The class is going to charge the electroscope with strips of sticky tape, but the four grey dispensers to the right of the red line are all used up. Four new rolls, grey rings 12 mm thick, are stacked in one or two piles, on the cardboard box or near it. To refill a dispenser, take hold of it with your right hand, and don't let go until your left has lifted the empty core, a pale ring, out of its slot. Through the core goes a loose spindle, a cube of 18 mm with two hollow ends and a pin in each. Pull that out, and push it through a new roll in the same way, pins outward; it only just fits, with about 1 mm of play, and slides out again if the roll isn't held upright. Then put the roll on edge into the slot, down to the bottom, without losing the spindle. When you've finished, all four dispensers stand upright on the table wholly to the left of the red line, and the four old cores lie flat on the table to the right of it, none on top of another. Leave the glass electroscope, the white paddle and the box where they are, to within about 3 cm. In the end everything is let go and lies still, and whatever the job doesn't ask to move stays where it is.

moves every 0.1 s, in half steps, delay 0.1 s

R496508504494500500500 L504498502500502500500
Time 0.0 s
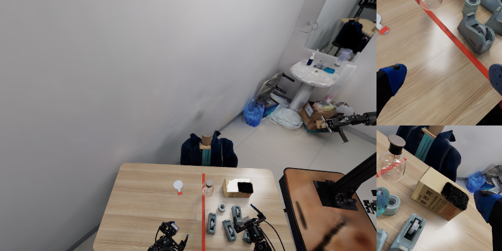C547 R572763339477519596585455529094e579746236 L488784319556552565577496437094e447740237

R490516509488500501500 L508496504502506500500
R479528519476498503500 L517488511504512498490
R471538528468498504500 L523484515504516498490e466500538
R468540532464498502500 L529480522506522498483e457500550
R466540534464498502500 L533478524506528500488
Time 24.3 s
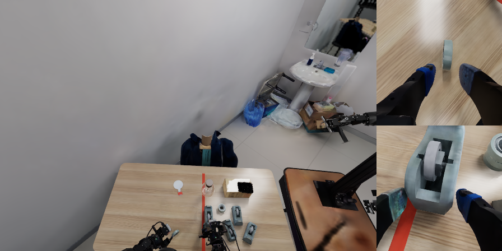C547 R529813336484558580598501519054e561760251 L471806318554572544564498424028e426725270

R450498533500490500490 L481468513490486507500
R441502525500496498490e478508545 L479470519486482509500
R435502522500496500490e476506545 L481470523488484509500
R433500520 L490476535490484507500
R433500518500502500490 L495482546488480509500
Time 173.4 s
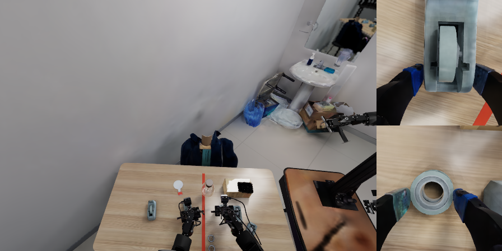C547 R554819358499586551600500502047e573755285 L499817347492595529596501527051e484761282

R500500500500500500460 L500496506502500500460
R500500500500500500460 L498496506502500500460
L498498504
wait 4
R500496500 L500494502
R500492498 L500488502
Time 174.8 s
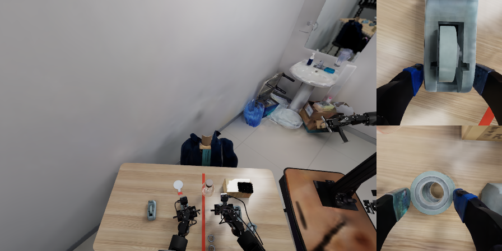C547 R552812358497585553600501503047e576754284 L492814347493595529597499526051e479762280

R503458490508494496490 L422496496
R503456488510492495490 L424496496500504502490
R503452490510492495490 L420498496500504502490
R503470490506496496490 L444498497
R504468492508494496490e507502480 L442498499500504504490
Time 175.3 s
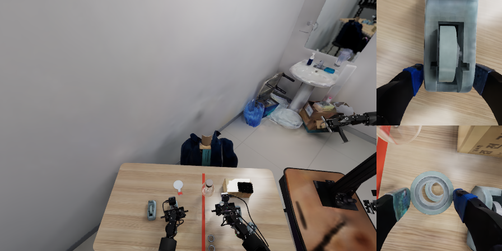C547 R552801357497580559600498509047e582752280 L474813346493595529597500523051e469762278

R501462488510492493490e509502475 L436496499500506502490
R501454488512492495490 L422496498500504502490
R499456488514490493490 L426502498
R499454490518488491490 L440508497
R494462492520486491490 L464514498
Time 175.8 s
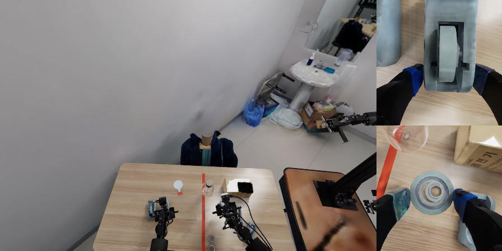C547 R552791355495574567598491516047e585751276 L460814346494595530598500519051e462760277

R490470495520486491490 L484516499
R490478493520486491490e503502476 L498514498
R488480495520484493490e503502474 L502510502
R488482493520486493490 L504506504
R488480493520486491490 L506502504
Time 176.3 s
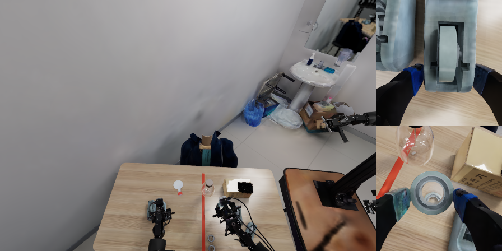C547 R549784355491561579595481526047e587750272 L455817345493595529598501520051e460760277

R488480493520484491490 L506498506502504500516
R488480493520484491490 L504498504502504500516
R490480495520484491490 L504498504500502498514
R488480493520484491490 L506502498
R488480493520484491490 L504486498500502498500
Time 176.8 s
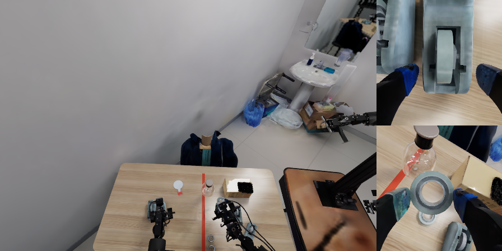C547 R546778355484546587589468533047e589749269 L455817347493595531598501519066e460760277

R486482493520484491490 L502472496500504498500
R488484495518486491490 L502448498504508498500
R488486493518486491490 L498434496506510498500
R492490494512490493490 L496442498506508500500
R490496493514490493490 L508450494510514497500
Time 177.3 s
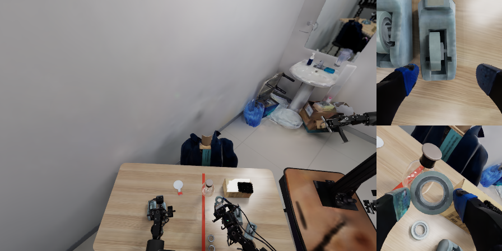C547 R543773354476532592582457537047e591747267 L457806347498594534599497514066e458759275

R483494491518486491490 L523452489512522493500e468488472
R481502485518484491490 L533460484516528491494e468486466
R481502485520486491490 L535472482516532495494
R481506483520486491490 L543480480516532493493
R479508483520486491490 L543478482518532491500
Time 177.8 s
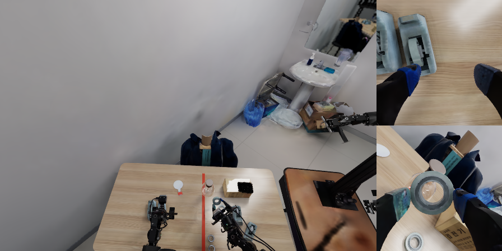C547 R538771352466519592574445538047e591747266 L465795346513588546599490491060e453757269

R479508483520486491490 L541478482518532491494
R477506483520486491490e487512489 L539478480516530491500
R475506483520486491490e485514487 L541478482516530491494
R477506483520488493490 L541478484518532491500
R479506485520486493490 L543478484517532489494
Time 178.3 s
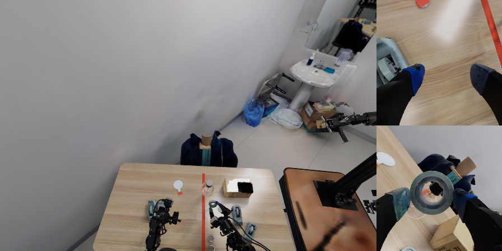C547 R532772348455505589564432536047e589749265 L477789343535577553591485462052e451755263

R477506485520486491490 L541478482518530491500
R477506485520486491490 L541476482518530491494
R475500485522486493490 L545476484518532491500
R477500485522486491490e480514493 L545478484518532491494
R475502485522486491490e477516491 L547478483515532489500e470480506
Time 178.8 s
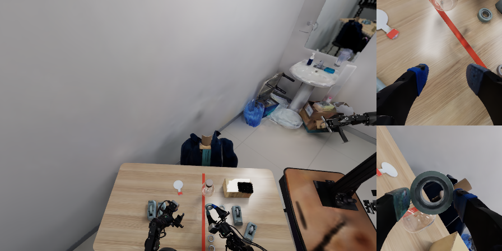C547 R526773344443493582554421531047e587751265 L488782340556563554576487436043e449754260

R479504487520488493490 L545478484515532489494e463476512
R479506485520486493490 L543480482518534493500
R479502487520486493490 L539480486518532493494
R479500489520488493490e478514497 L537480488516528493500e479486523
R484500493516492495490e477514491 L526486495512518495500e471480524
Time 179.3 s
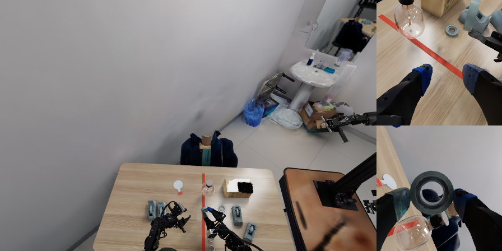C547 R520773340432484572544413522047e583754266 L499775337575548545554492417034e444751263

R494500498508496498490 L518492493508516500500
R494502494506496496490 L516494495508514500500
R494500494508496496490 L516492495508514498500
R494502494506496498490e483508491 L514494497506510498500e479482521
R496500498506496500490e479510489 L514494497504508498500e473476523
